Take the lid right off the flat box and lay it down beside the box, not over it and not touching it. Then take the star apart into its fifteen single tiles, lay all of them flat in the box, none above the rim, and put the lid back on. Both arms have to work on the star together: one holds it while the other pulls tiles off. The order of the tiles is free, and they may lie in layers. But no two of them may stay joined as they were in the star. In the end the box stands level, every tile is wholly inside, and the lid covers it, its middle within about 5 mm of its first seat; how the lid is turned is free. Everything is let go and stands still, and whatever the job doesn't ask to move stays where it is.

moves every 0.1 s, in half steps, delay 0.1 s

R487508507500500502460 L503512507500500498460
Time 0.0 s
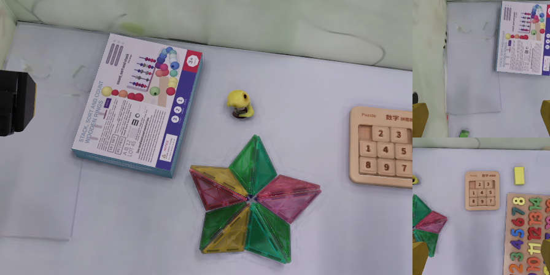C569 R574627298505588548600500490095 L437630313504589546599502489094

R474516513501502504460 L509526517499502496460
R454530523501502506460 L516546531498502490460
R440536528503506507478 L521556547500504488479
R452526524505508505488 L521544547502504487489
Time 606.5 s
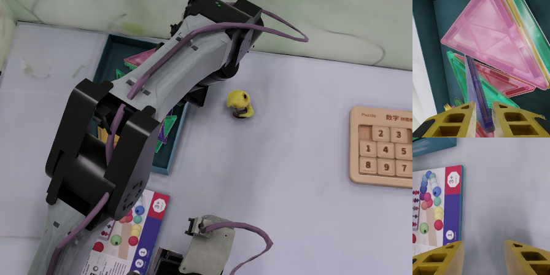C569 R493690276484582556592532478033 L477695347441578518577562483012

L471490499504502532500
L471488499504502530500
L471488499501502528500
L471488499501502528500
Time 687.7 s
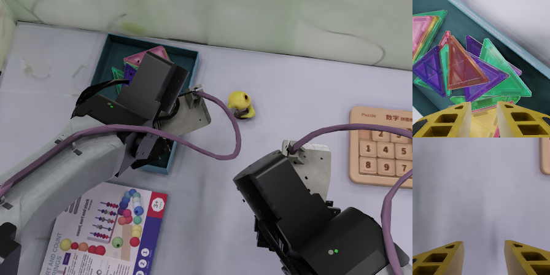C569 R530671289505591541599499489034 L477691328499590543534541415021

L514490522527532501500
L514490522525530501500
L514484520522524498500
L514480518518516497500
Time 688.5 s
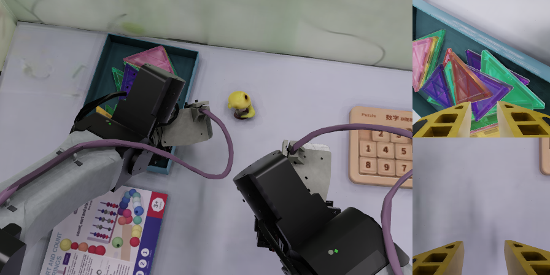C569 R530671289505591542599499489034 L478693330503586551517550415021

L505482507509504494500
L503490506505502495500
L502496502
hold
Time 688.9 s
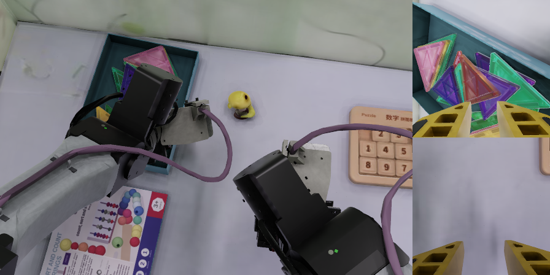C569 R530671289505591542599499489034 L479691331506583555516554417021

hold
hold
hold
hold
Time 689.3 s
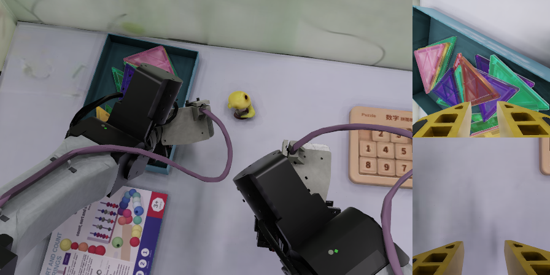C569 R530671289505591542599499489034 L479691331507583555516553417021

L498492502494498501511
L499484504486498503511
L498478509478496502518
L496480513472494501513
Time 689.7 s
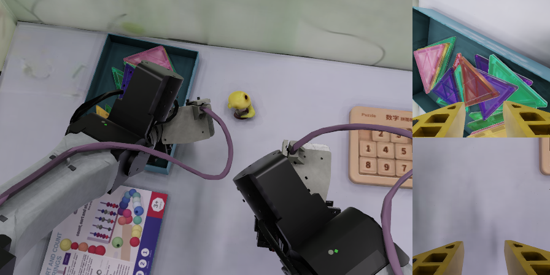C569 R530671289505591542599499489034 L480687332508584553516552416037

L489500506462492505518
L485518495453490507512
L484526489447490508518
L484524489444488507513
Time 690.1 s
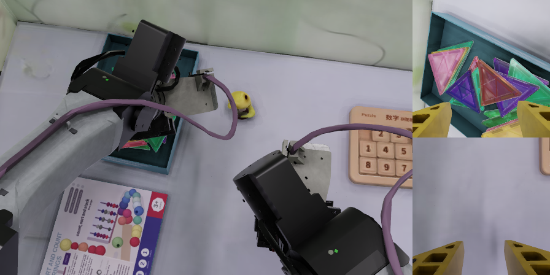C569 R530671289505591542599499489034 L480684337506590543518542411058

L483526487444488507514
L484528483442488507508
L483532477446490506500
L485534474448490506500
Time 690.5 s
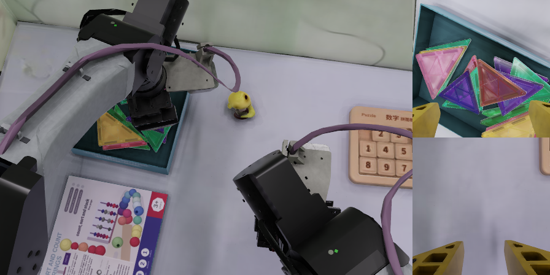C569 R530671289505591542599499489034 L480685341504597525521523405074

L484528471458492506500
L486528472466492505500
L487528474470494504500
L488532482472492503500
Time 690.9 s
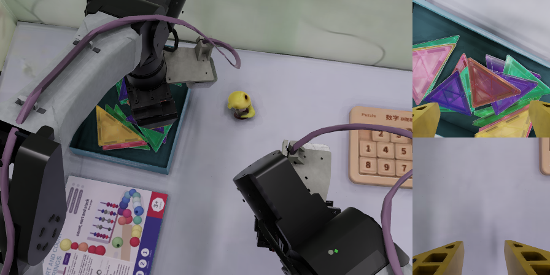C569 R530671289505591542599499489034 L480687340502599511523510403074

L489528488476494505500
L489524486480494504500
L491518483482496503500
L491514485486496503500
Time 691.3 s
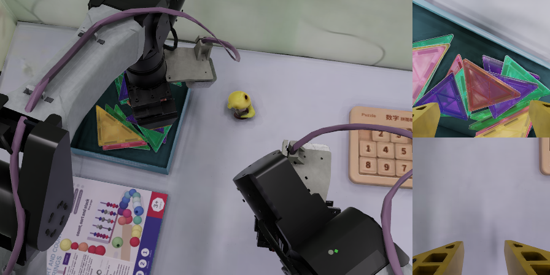C569 R530671289505591542599499489034 L479689340502600505523505403074

L491514487487496505500
L491516487487496505500
L492514489489496504500
L494510491492496502500
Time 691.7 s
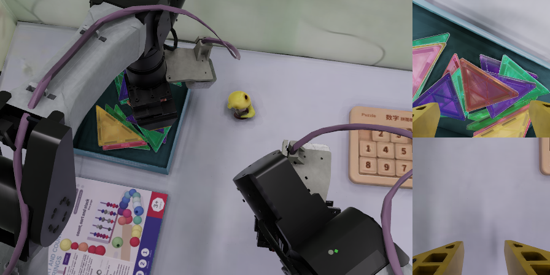C569 R530671289505591542599499489034 L479690339501600502524502403074

L497502494
hold
hold
hold
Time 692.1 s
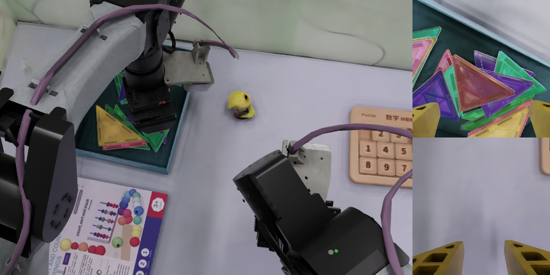C569 R530671289505591542599499489034 L478691338500600499526499403074

hold
L500510502
L498518500
L498520500
L497526496
L497528496
L497526496
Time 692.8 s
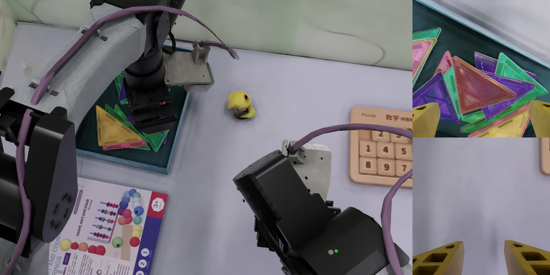C569 R530671289505591542599499489034 L478692338500600499526499403074

L497526496
L497526496
L497526496
L497526496
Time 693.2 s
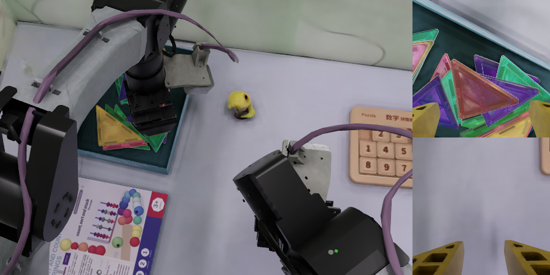C569 R530671289505591542599499489034 L478694338501600500526499403074

L495524497
L497522494
L497520494
L497518494
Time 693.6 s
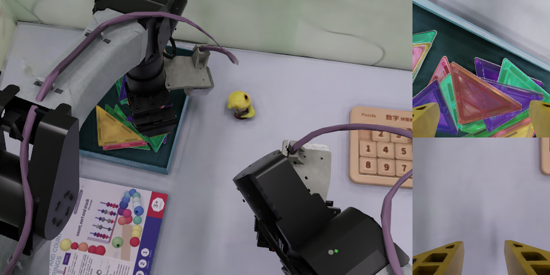C569 R530671289505591542599499489034 L478696339501600500526499403074

L497516494
L497516494
L497514494
L497512494
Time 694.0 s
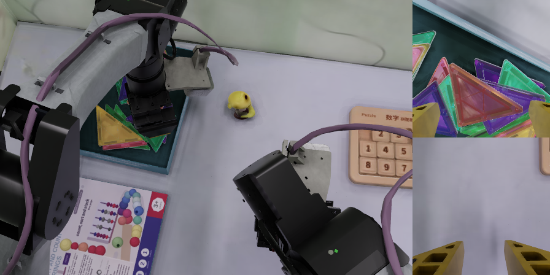C569 R530671289505591542599499489034 L478696338501600500526499403074

L497506496
hold
hold
hold
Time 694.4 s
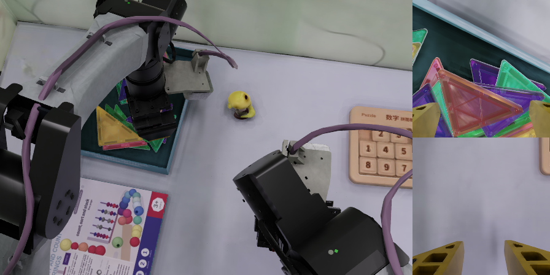C569 R530671289505591542599499489034 L478698338500600499526499403074

hold
L496498503500498500495
L494496503500494500495
L496498503496494499500
L498500502489496498500
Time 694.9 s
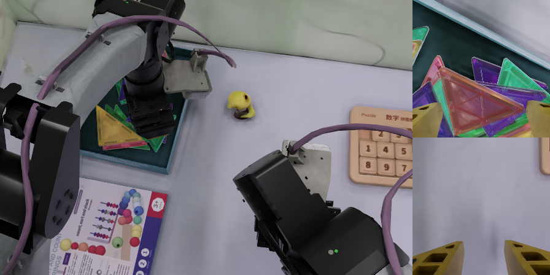C569 R530671289505591542599499489034 L477698338500600499527499404070

L503500504487498496500
L502500502485498495500
L501500496487500496500
L501502494489500498500
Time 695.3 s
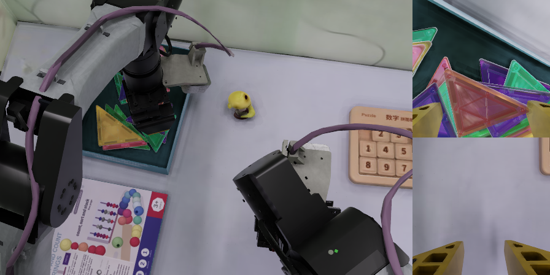C569 R530671289505591542599499489034 L477698340502600495529494404070

L501502494492502500500
L501502494494502499500
L500502492494502501500
L501502494
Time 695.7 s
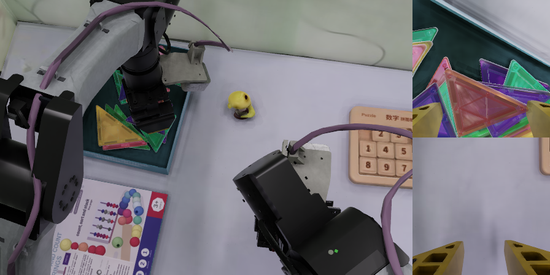C569 R530671289505591542599499489034 L477698340503600493529492405070

L501502494
L499502494
L499504494
L501504494
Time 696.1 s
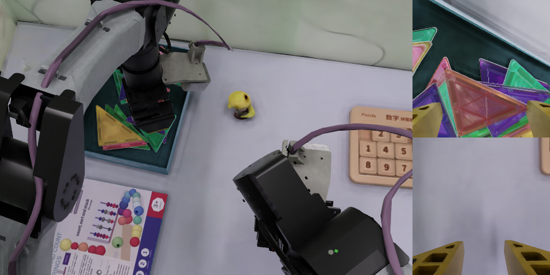C569 R530671289505591542599499489034 L477698340503600492529491405070

L501504494
L499504494
L499502494
L499504494
L499502494
L499502494
L499502494
L499502496
L499502496
L499502496
L501498494
L503494493
L503494493498500500495
L501496494498498500495
L499496496
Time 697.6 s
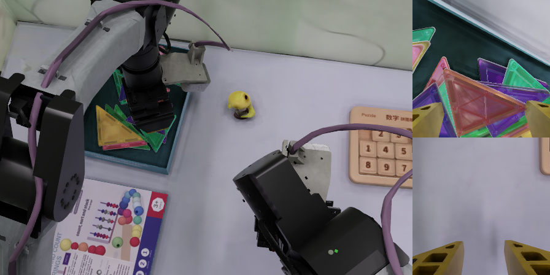C569 R530671289505591542599499489034 L477698339503600491528491404067

L499496496
L500496500
L501496504
L502492512508500498500
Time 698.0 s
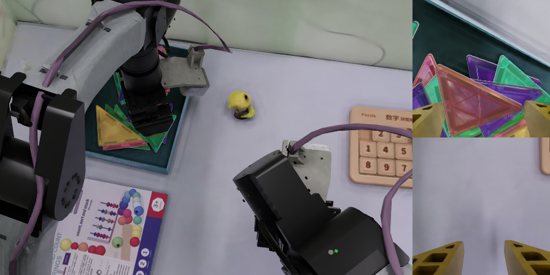C569 R530671289505591542599499489034 L477698337502599487528487405065

L503488516510500498500
L503488516510500498500
L503488516510500498500
L503490514508500498500
L502490512508500498500
L502490510506500499500
L502490510506500499500
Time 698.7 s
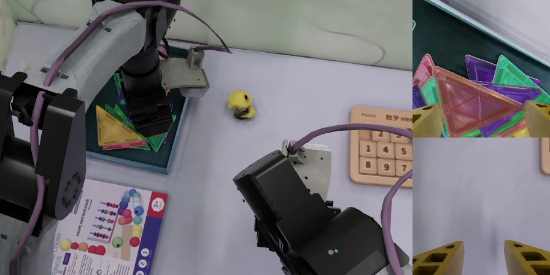C569 R530671289505591542599499489034 L477699337502599487528487405065

L501490506
L498490502
L498490500
L498492500
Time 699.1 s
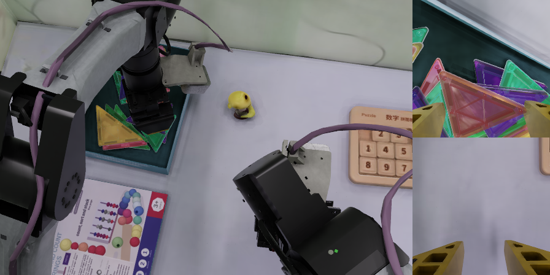C569 R530671289505591542599499489034 L477698339503599490528489405065

L500494498
L498496498
hold
hold
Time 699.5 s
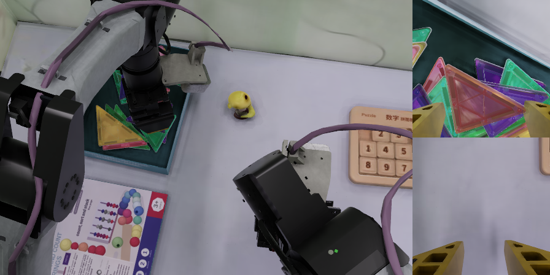C569 R530671289505591542599499489034 L477698339503600491528490405065

hold
hold
hold
hold
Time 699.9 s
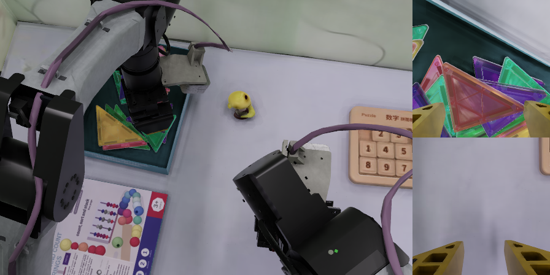C569 R530671289505591542599499489034 L477698338503599490528490405065

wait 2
L502498502506500501506
L502498502511500502506
L500502502515500503506
L504508499517500505500
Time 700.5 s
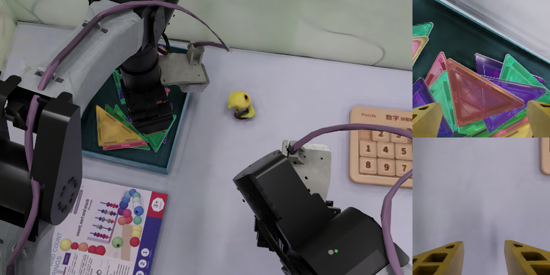C569 R530671289505591542599499489034 L477696339502600493528493404071

L504516501513500504500
L505520503509498502500
L503520506
L503518504
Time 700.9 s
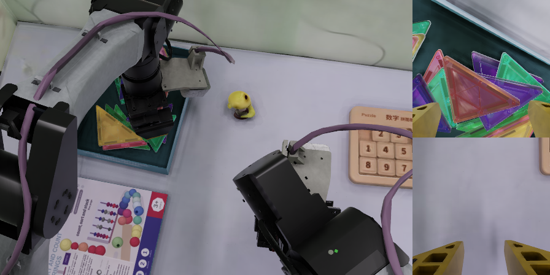C569 R530671289505591542599499489034 L477696338500600498528498404073

L502516500
L502516498
L501516496
L501512496
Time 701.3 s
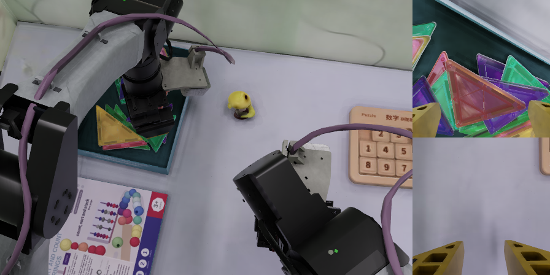C569 R530671289505591542599499489034 L477697338500600499529499404073

L504508497
L504506499
L502504500
L500504498
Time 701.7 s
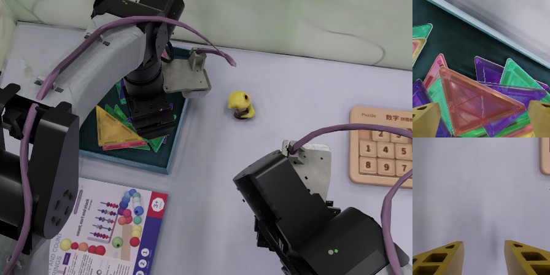C569 R530671289505591542599499489034 L477698338500600500529500404073

L498504498
L498504498
L498504498
L500504498
L500504498
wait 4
L500504498
L500506498
L500504498
hold
hold
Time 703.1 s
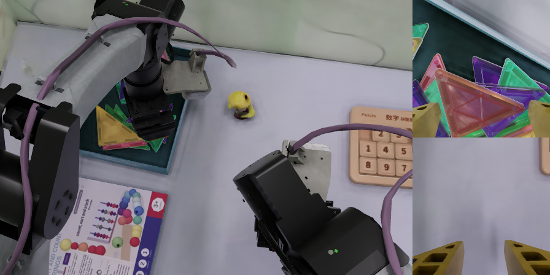C569 R530671289505591542599499489034 L477698338500600499529499404073

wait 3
L500502500500500500492
L500500500500500500492
L500500500500500500490
L500500500500500500495
hold
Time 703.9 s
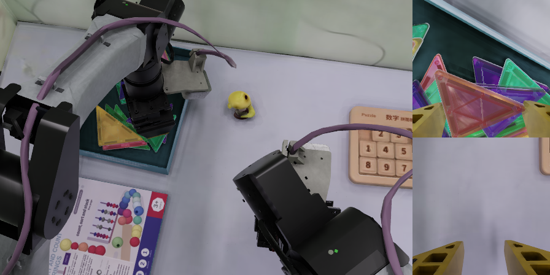C569 R530671289505591542599499489034 L477698338500600499529499404062

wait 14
L500496500
L500492500
L500484500
L500476500
L503462504
L503450504
L503434506
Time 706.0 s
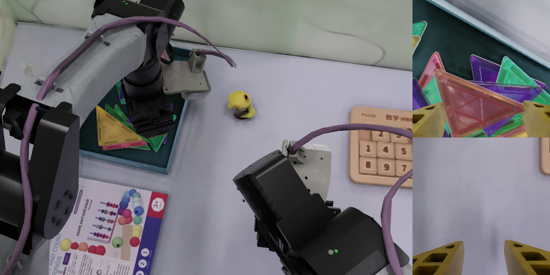C569 R530671289505591542599499489034 L477697338500600498529498404062

L503426504
L500438500
L500450500
L500462498
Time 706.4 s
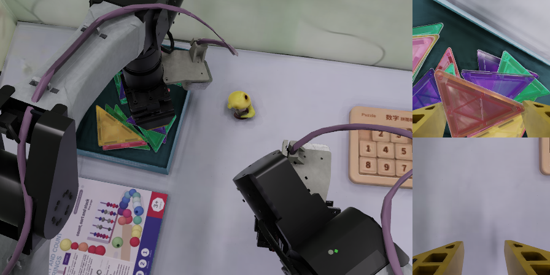C569 R530671289505591542599499489034 L477692339500600498529498404062

L500464500
L503464504506500497500
L503464506507500497500
L503466507507500497500
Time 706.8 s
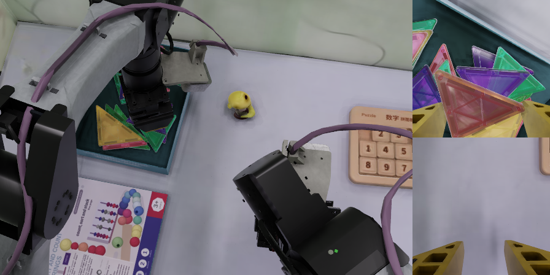C569 R530671289505591542599499489034 L477691338499600497529497404062

L503474506506500497500
L503486504
hold
L500506498
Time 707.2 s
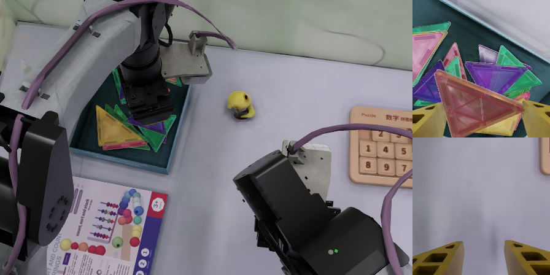C569 R530671289505591542599499489034 L477687339500600500529500404062

L500506498
L500506498
L500506500
L500506500
L500506500
L500506500
L500506500
L502506500
L502506498
L502504498
L500504498
L500504498
L500504498
L500504498
L501500496498494500493
L505494493496486501493
L507492493494478501494
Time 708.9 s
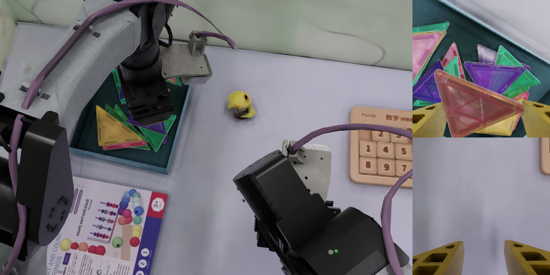C569 R530671289505591542599499489034 L477687338501600500530499405061

L511488492492474502504
L513486491492470502500
L514490489492470500500
L513492485490468500500
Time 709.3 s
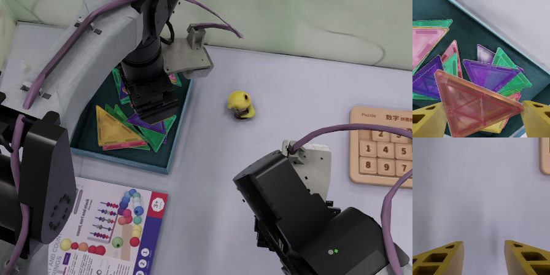C569 R530671289505591542599499489034 L478685338501600498541497409061

L514492487490466500500
L514492487490464502500
L516492487490462502500
L515492485488460502500
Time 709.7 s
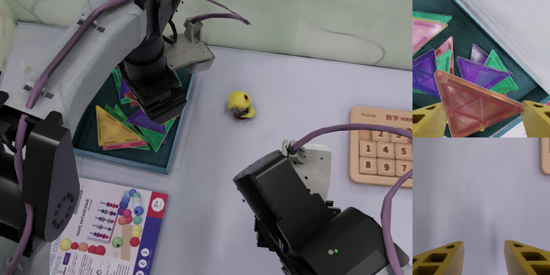C569 R530671289505591542599499489034 L480683336502600494557494418061

L515492485488458500500
L515492485488456500500
L515492483486454501500
L517492482486452503500
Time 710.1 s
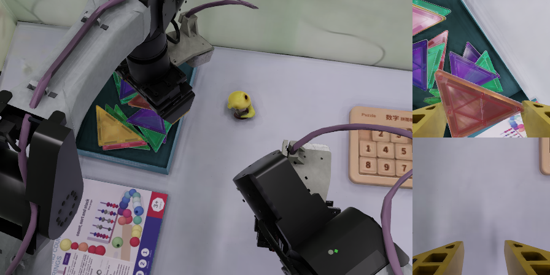C569 R530671289505591542599499489034 L482682334504599489572490431061

L519492482486450503500
L520492480484448503500
L520492480484448501500
L519492480484446501500
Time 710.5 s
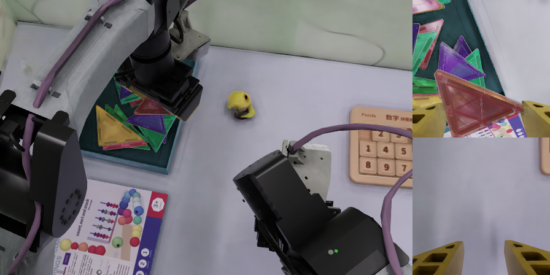C569 R530671289505591542599499489033 L485681332508599485586486451061

L518492478484444501500
L520490480484444503500
L520490480484442503500
L522488477484442501500
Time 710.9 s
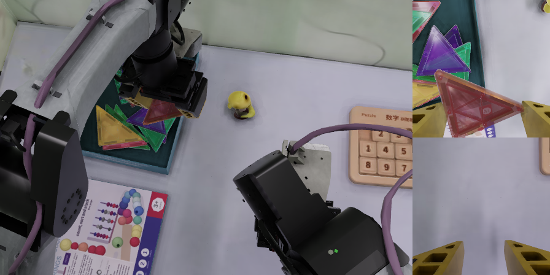C569 R530671289505591542599499489034 L487680330512597481596484477061

L520488480484442501500
L520488478484442501500
L518486476484442503500
L519484474486444503500
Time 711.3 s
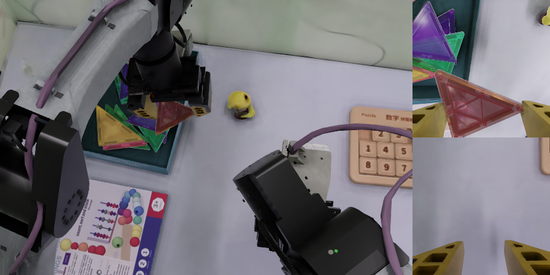C569 R530671289505591542599499489034 L490680327517596477598484505061

L520478478490444500500
L521474482492446500500
L520470486494446499500
L520472488496448499500
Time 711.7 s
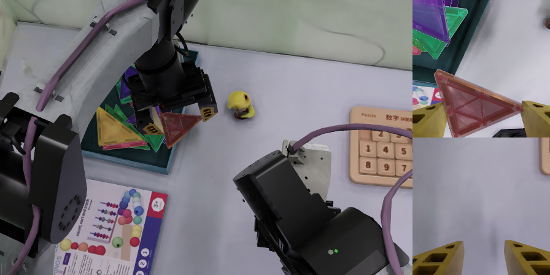C569 R530671289505591542599499489034 L492681324522594475595486529061

L519476484494450499500
L520476486494452499500
L520476488496454499500
L518478488496456499500
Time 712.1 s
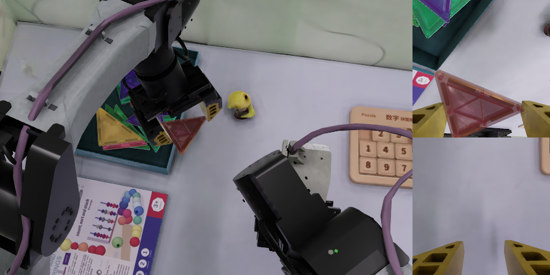C569 R530671289505591542599499489034 L494680322527593476585489551061

L516478489496458499500
R485500507510506518492 L517480491496460499500
R470500512517514537492 L515482493496462501500
R447496521529522566500 L515482491496464501500
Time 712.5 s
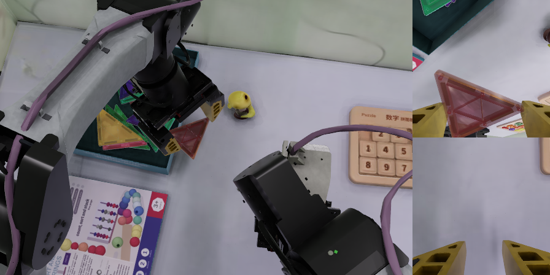C569 R530672289504591542599501488028 L496679320531592478574491567061

R429484532539528584500 L515482491498466500500
R415476543545530597500 L513482491498466498500
R408468551549532603500 L513482491498468498500
R405460557550532608500 L511486494498468498500
